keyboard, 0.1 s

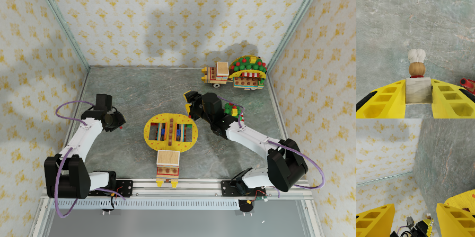R 45 738 512, -57 38 73, 16 92 -35, 53. L -281 842 452, 8 91 41, 83 -29 47, 27. Camera 954, 1 87 49, 100 -1 0

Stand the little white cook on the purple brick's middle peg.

R> r1 L> d7 r3 w3 i2 e4 x27
